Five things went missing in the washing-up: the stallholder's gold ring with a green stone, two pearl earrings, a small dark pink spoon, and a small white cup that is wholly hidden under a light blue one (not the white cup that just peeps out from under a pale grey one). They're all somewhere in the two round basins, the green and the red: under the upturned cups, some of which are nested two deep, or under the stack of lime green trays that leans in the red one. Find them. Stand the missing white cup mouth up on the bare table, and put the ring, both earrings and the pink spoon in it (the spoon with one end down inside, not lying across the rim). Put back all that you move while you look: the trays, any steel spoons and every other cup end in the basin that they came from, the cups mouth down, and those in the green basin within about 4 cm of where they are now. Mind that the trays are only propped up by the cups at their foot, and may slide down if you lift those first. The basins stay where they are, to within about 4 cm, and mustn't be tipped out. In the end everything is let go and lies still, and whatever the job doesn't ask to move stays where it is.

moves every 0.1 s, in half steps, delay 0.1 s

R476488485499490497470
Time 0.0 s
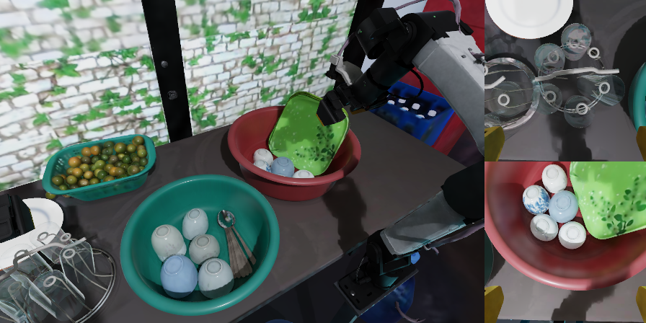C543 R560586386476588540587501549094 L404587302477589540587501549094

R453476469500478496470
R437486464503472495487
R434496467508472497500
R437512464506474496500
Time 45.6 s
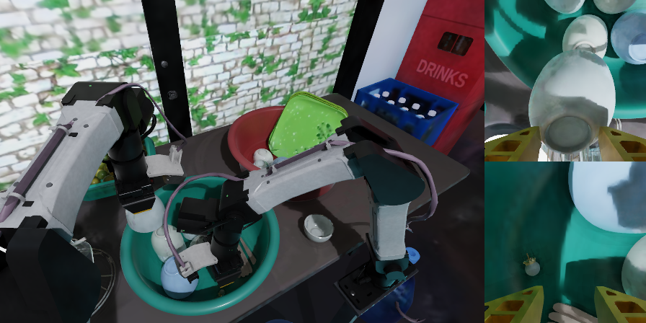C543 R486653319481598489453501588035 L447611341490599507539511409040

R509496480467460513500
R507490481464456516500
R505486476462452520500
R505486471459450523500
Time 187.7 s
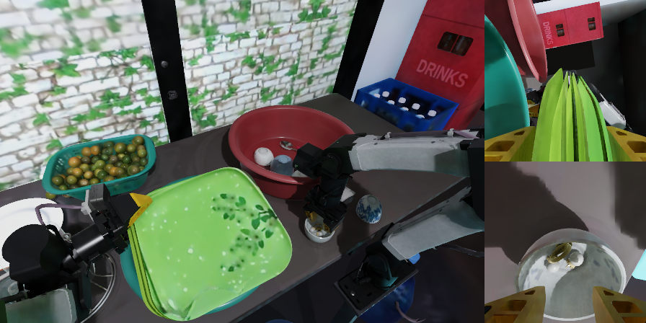C543 R555649352501600497565497424032 L457604333576495565508402483047

R499366526511498510500
R518374533512494508500
R544416538513490506500
R559452543514484504500
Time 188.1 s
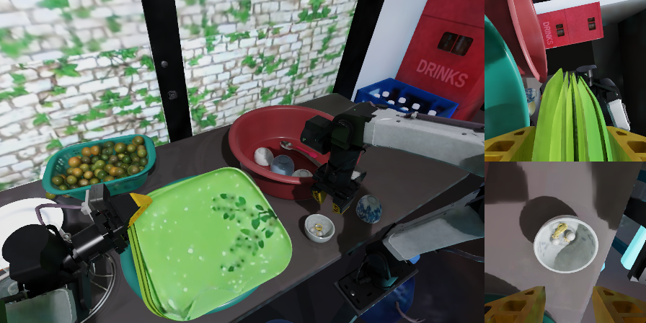C543 R558631354500600497565498424032 L457604333576495565508402483047

R573472538512480499500
R578478536511474496500
R582480536510472493500
R582482536510472493500
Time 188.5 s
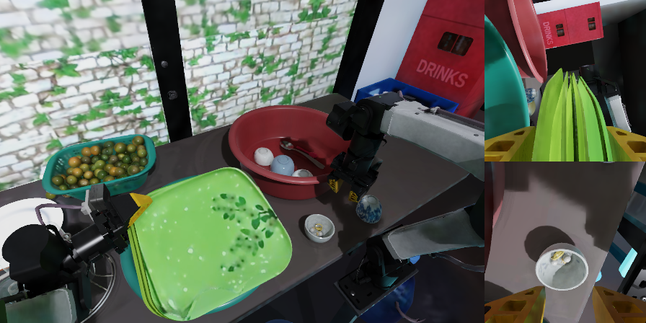C543 R567629360499600500567501426032 L457604333576495565508402483047

R584482537511470492500
R585484535511470492500
R583484539511470492500
R582496542511470492500
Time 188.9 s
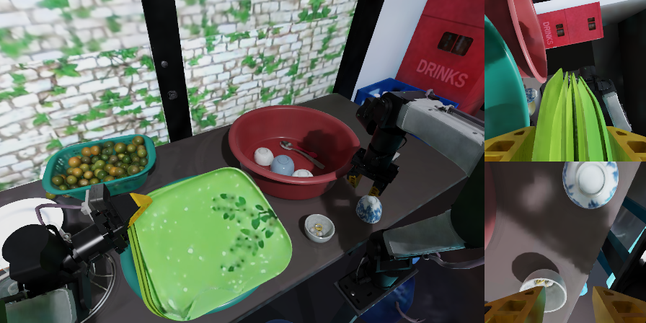C543 R583629364500600501573501431032 L457604333576495565508402483047

R578504541509472491500
R572510536507474490500
R548504520504478491500
R525516507503484495500
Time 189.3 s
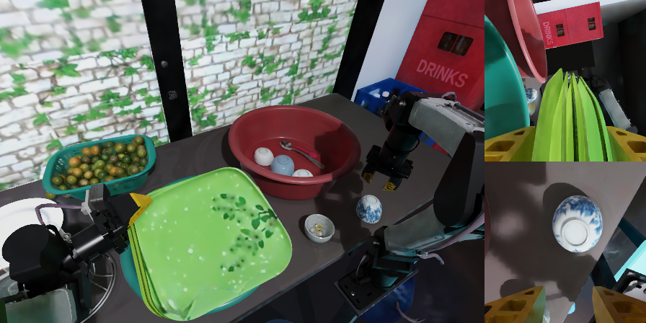C543 R594631371502600506579502439032 L457604333576495565508402483047

R513528501502490496500
R508534497
R506530496
R507524499
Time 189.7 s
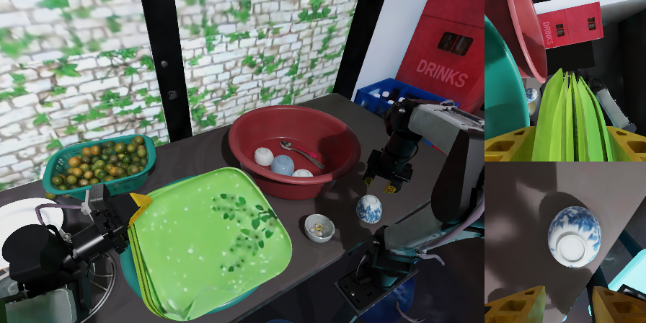C543 R596635372503600507582502443032 L457604333576495565508402483047

R507520499
R508518497
R505516498
R505516498
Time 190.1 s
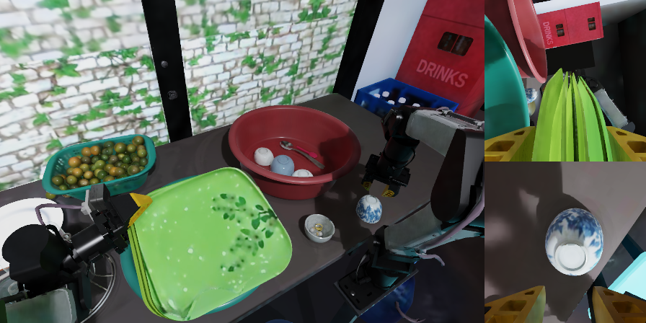C543 R596639372503600507583502444032 L457604333576495565508402483047

R505514498
R505510498
R507504499
R506500501
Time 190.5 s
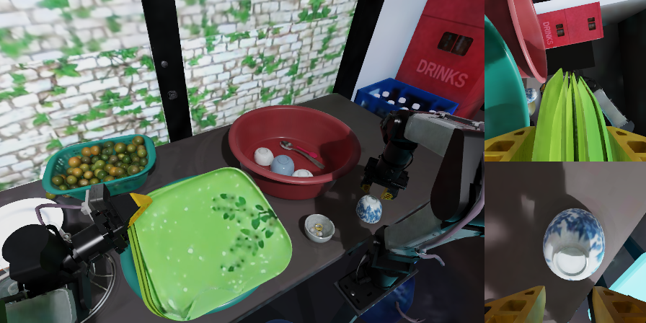C543 R596641371503600507583502444032 L457604333576495565508402483047

R506500501
R506500501
R506500501
R504500500
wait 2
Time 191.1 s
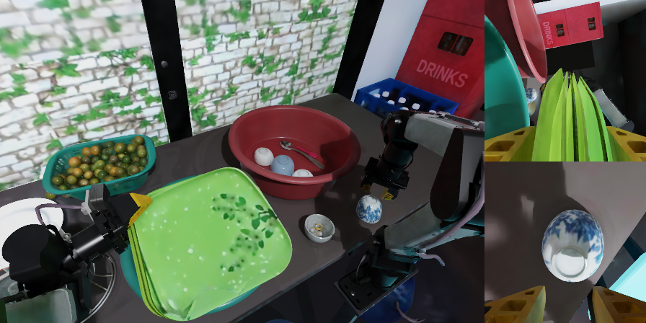C543 R597641371503600507582502443032 L457604333576495565508402483047

R503500499499500497524
R503500499501500498524
R500500500500500500512
hold
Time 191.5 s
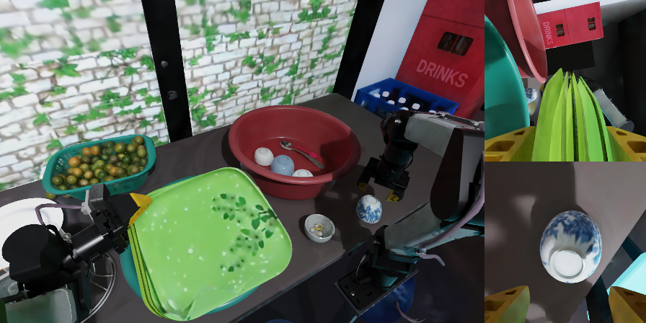C543 R597642371504600507582501443056 L457604333576495565508402483047

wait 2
R500512500
R501522503
R502528501
R501526498
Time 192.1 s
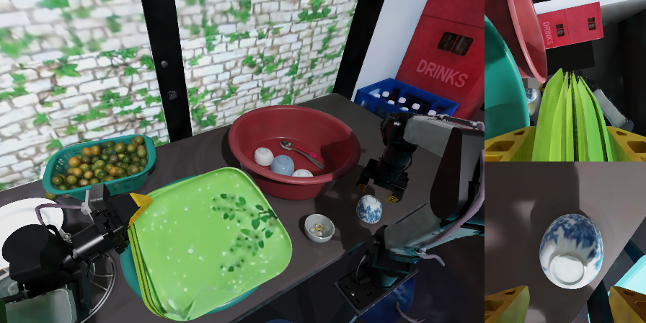C543 R597643372504600508582501443056 L457604333576495565508402483047

R501522498
R500520500
R500520500
R500520500
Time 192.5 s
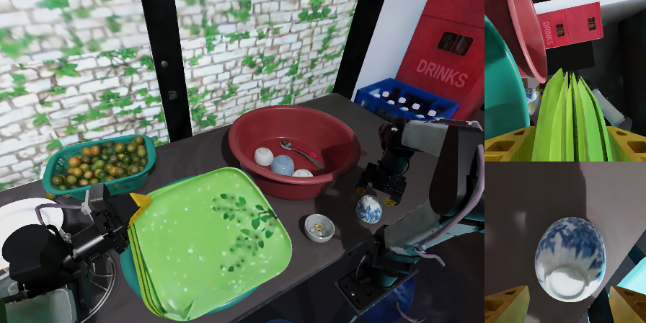C543 R598647372504600508582501443056 L457604333576495565508402483047

R500516500498500499500
R498510499
R498504499
hold
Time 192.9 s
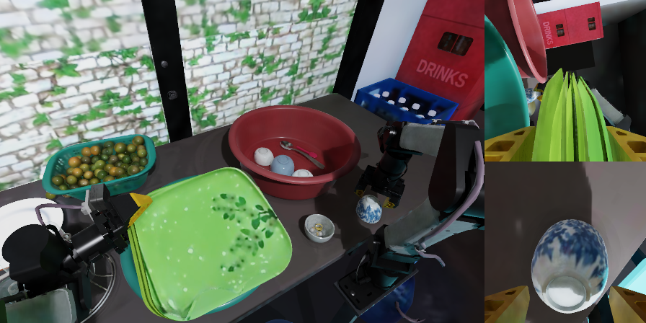C543 R598649372504600507582500443056 L457604333576495565508402483047

hold
R498502499500500500460
R500502500500500500460
R500502500500500500466
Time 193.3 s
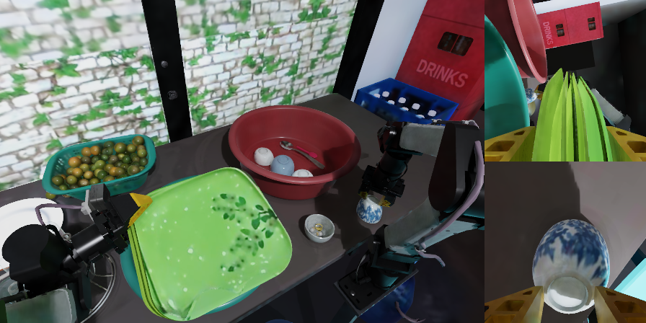C543 R598649372504600507582500443035 L457604333576495565508402483047

R500502500500500500466
R500502500500500500466
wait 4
R501484512504500500490
R504468524508500497490
R504454524508500497490
R505438522510500498490
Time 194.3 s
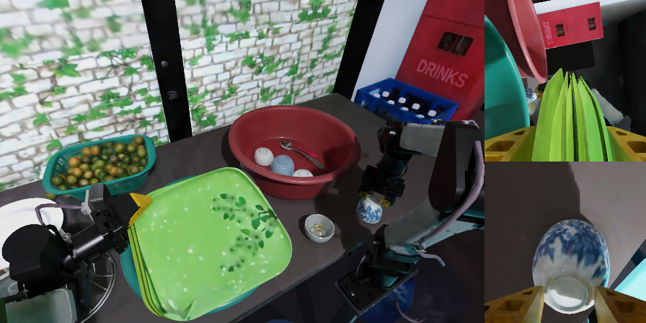C543 R598649372505600507582500443034 L457604333576495565508402483047

R504396524510500498490
R504360524512500499490
R505332533517500497490
R503328532519500498490
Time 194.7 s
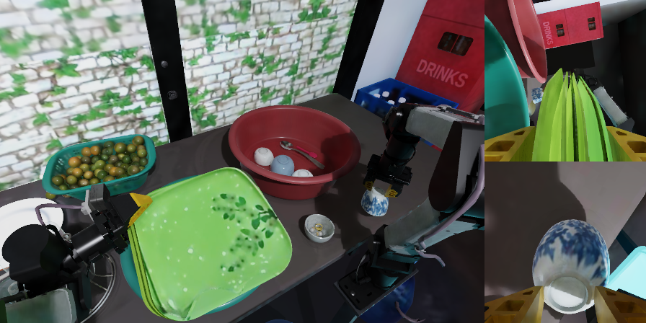C543 R598636372504600503582499443034 L457604333576495565508402483047

R482336534517500497490
R460350539512500497490
R440394545512502499490
R432430548513506500490
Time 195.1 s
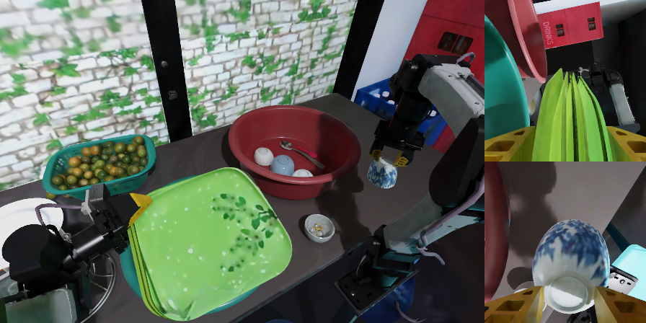C543 R594612376505600506584499446034 L457604333576495565508402483047

R426452541511508501490
R445462527508510502469
R444468529508512502469
R439472531508510502469
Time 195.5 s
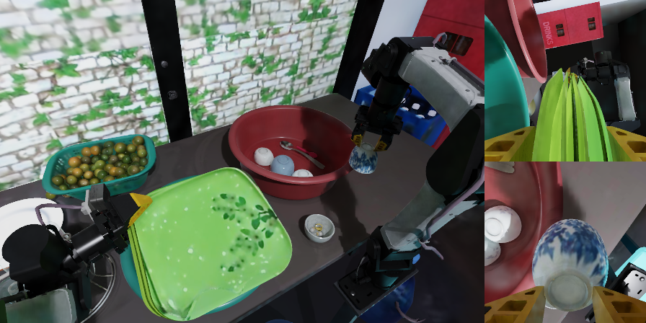C543 R583607383505600509584500446032 L457604333576495565508402483047

R425476538508508502490
R442476530508508502490
R442476530510508502490
R436474534510508502490
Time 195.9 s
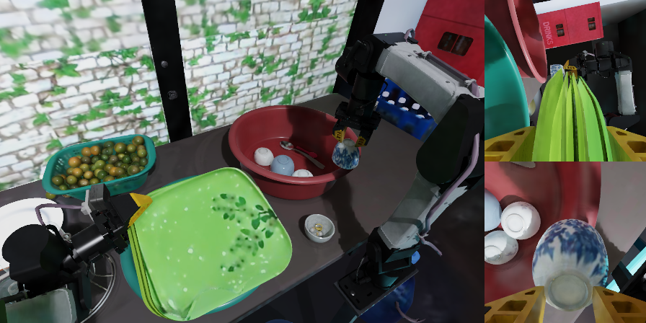C543 R572607387505600508584500446032 L457604333576495565508402483047

R422474539512506503490
R440476529510506502490
R440476529509508504490
R435474536511508505490
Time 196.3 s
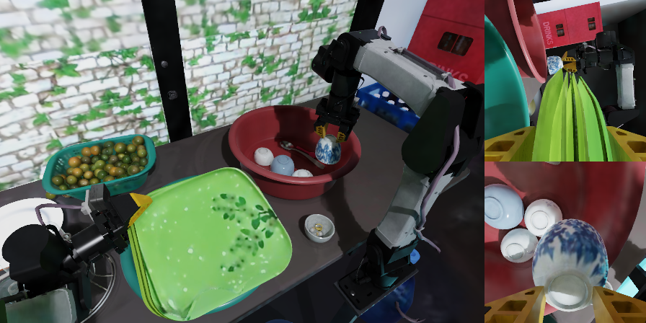C543 R561607393505599509584501445032 L457604333576495565508402483047

R422476539511506505490
R439478527509504504490
R441476528511506505490
R435474531515506507490
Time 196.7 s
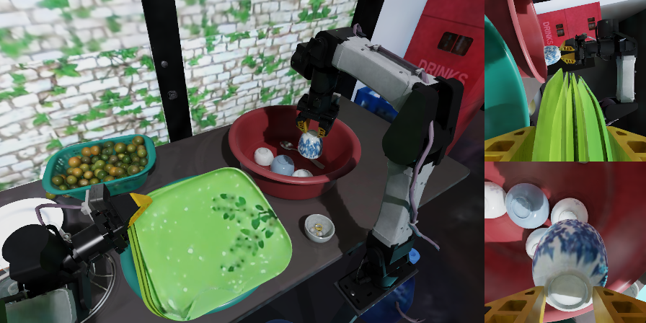C543 R550607398504599512583503445032 L457604333576495565508402483047

R421476536515504509490
R439478527512504508490
R437478530514504509490
R430476536515504511490
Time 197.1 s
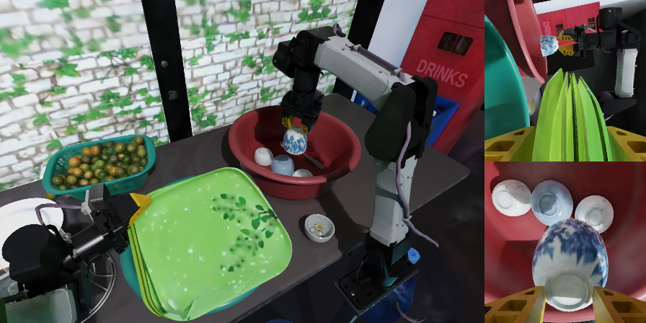C543 R541608402502599515583506445032 L457604333576495565508402483047

R418478539516502512490
R436480530513502510490
R441496528510502507490
R440510529506504505490
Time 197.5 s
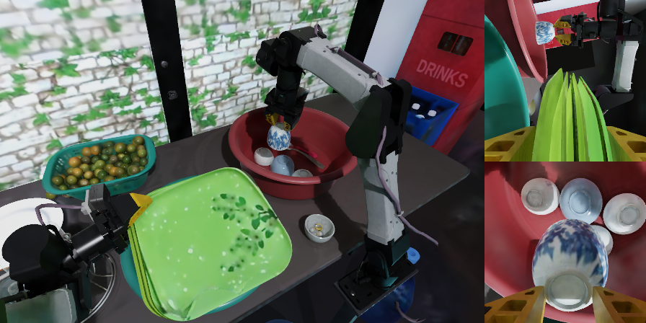C543 R530608408499598519583512445032 L457604333576495565508402483047

R430524531505502504490
R447516524
R465526513498502499490
R478534510495502497490
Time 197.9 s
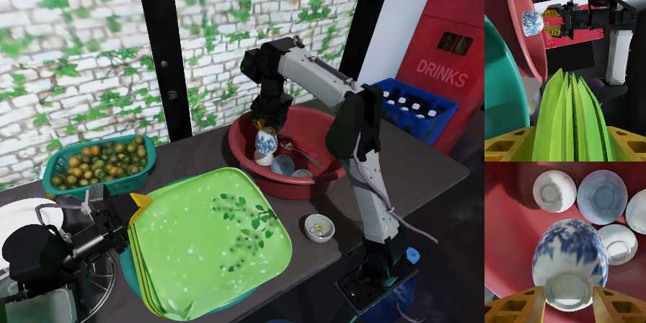C543 R521616413499599517582510444032 L457604333576495565508402483047

R481552507489502495490
R483542503491500496490
R485544500495500497490
R487546499496500500490
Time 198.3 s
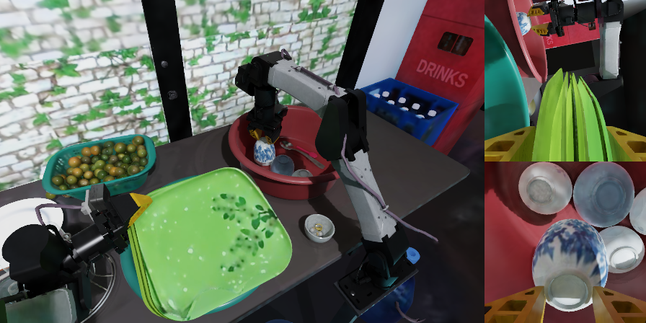C543 R519627414504599511582502443032 L457604333576495565508402483047

R493560492493500497490
R494546489493500497490
R493542490
R492540494
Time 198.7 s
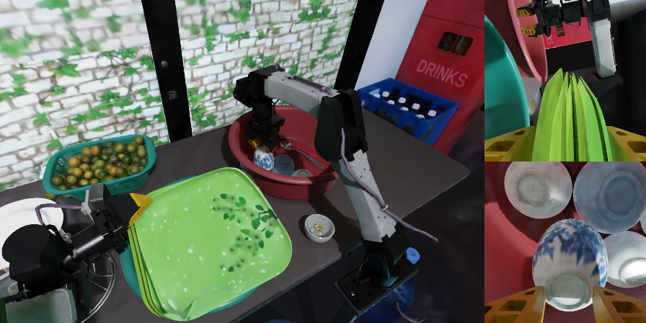C543 R519637414506599508582499443032 L457604333576495565508402483047

R493536490
R493522490
R494508493
R494498495
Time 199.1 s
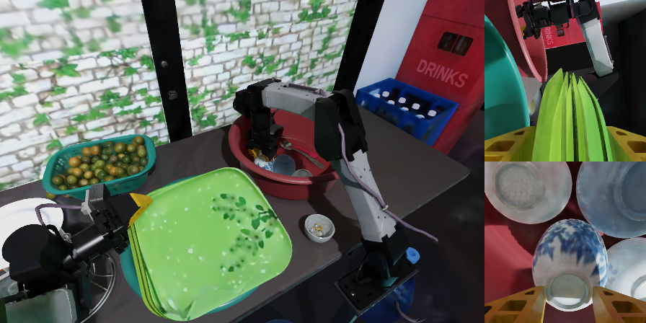C543 R519645414507600506582497443032 L457604333576495565508402483047

R491496496
R493498497
R493498497
R491492496
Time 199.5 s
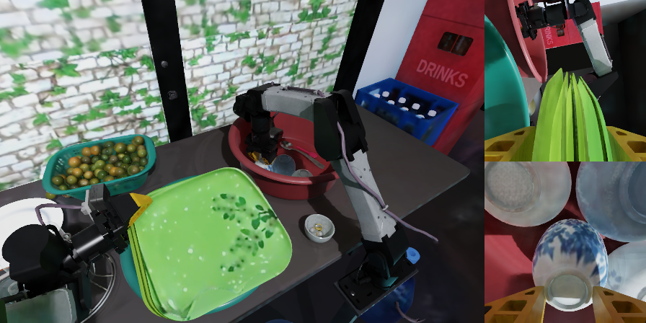C543 R519648414508600506582497443032 L457604333576495565508402483047

R491496496
R493502497
R493502497
R491502496
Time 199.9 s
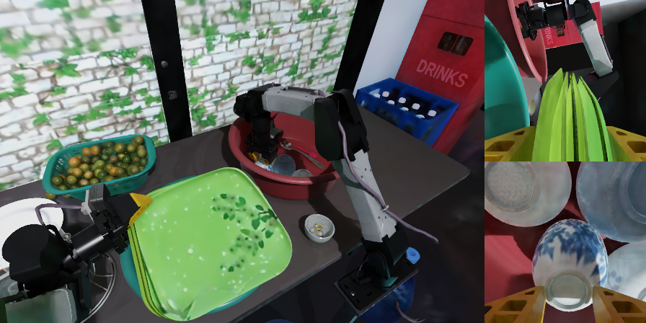C543 R519648414507600507582498443032 L457604333576495565508402483047

R491502496
R493502497
R491502496
R491502496
R491502496
R491502496
R491502496
R491502496499500502518
R491502496499500502518
R491502496499500502515
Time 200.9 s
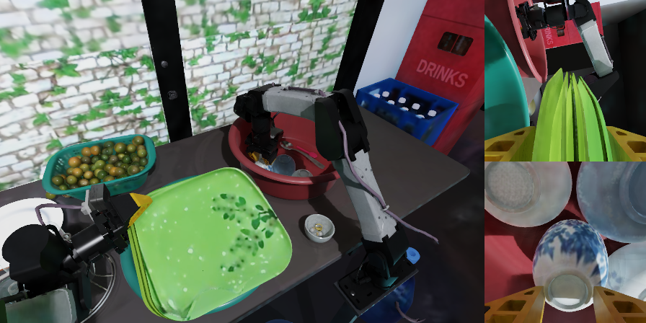C543 R519648414507600507582499443041 L457604333576495565508402483047

R494500493
R495500496
R497500496
R490474507502500505500
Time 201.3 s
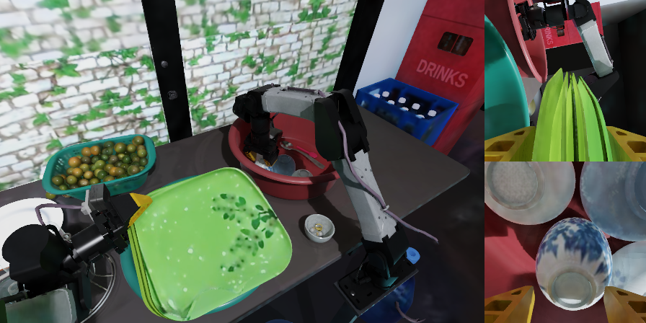C543 R518648414506600507582499443048 L457604333576495565508402483047

R483450517507500508500
R482434520509500509500
R485430517507500508500
R513462533505476503500
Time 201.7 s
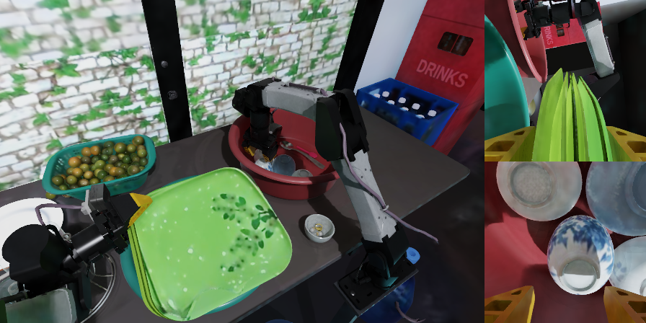C543 R517644415504600509582501443048 L457604333576495565508402483047

R534492555505454503500
R557510566504434497500
R575520575503426495500
R583530567501418489500
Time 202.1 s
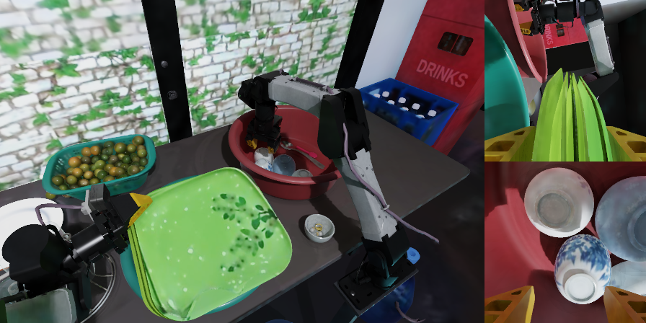C543 R521640422501599512591504459048 L457604333576495565508402483047

R580534561501414489500
R579534557501412489500
R582532556502410490500
R586530553503410488500
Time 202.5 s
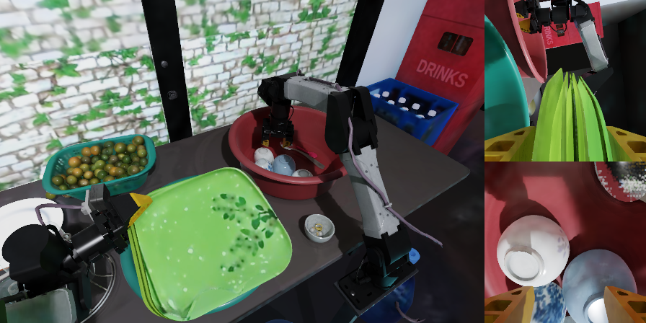C543 R533645432500599514600501496048 L457604333576495565508402483047

R587530549504410486500
R591530547504412486500
R592532543505412485500
R594532539505412485500
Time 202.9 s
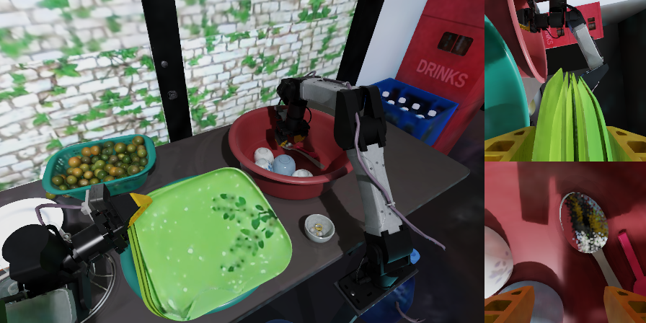C543 R547650441499598518594495535048 L457604333576495565508402483047

R595532538503412484500
R564522523501434487500
R533512511501456494500
R509502504501474498500
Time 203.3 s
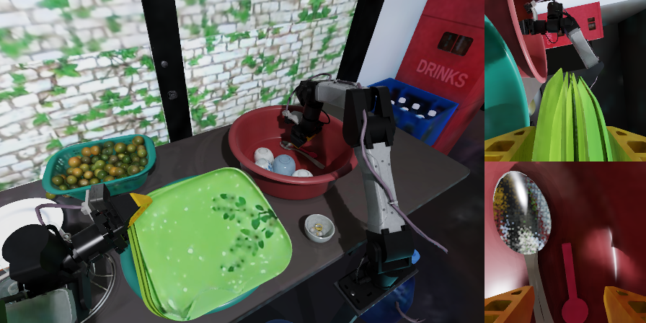C543 R560654446500598519576488564048 L457604333576495565508402483047

R502500501502484501500
R504500502501492503500
R504498502501494503500
R501494503
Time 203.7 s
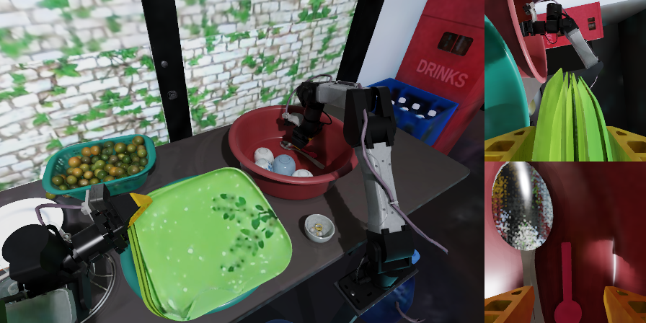C543 R560655446499598519570487570048 L457604333576495565508402483047

R501494503
R503494504
R504494502
R504494502
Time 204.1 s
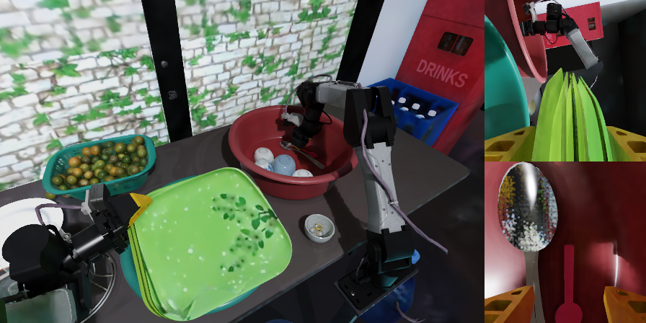C543 R560655446498598519569488572048 L457604333576495565508402483047

R504494502
R504494502
R504494502
R502494501
R501492503
R499492502
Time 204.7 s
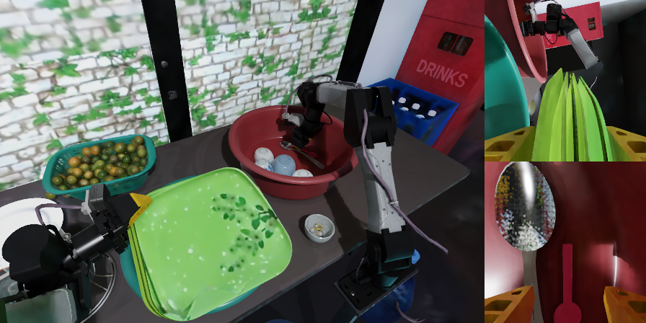C543 R560655446498598519569488571048 L457604333576495565508402483047

R499492502
R499492502
R499492502
R499492502
R499492502
R499494502
R499494502
R499494502
R499494502
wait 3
R499498502500500500474
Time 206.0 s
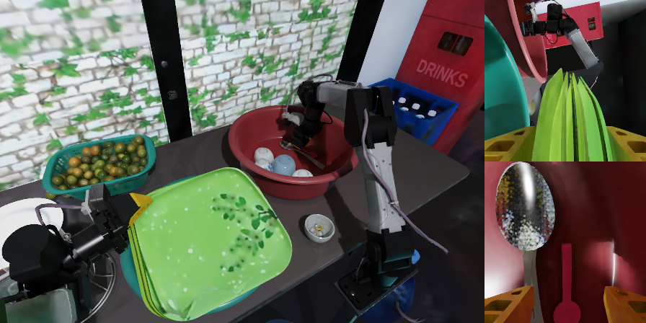C543 R560655446498598519569488571048 L457604333576495565508402483047

R501498503500500500474
R499498502500500500488
hold
hold
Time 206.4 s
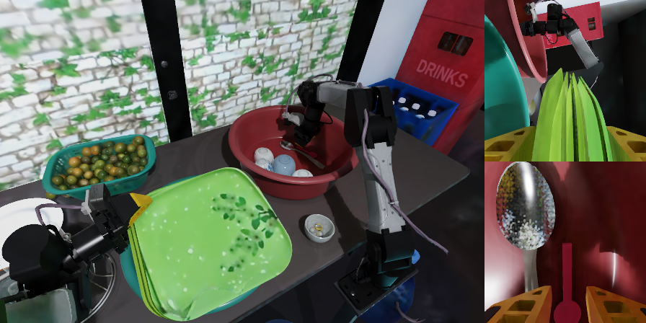C543 R560655446498598519569488571023 L457604333576495565508402483047

hold
R498514504500504500500
R496526503500506500500
R496530503498506499500
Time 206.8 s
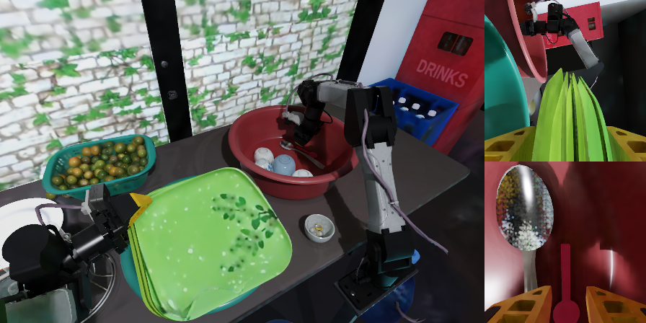C543 R560654447497598520570487570023 L457604333576495565508402483047

R498538499
R499544497
R501550498
R502554496495500497500
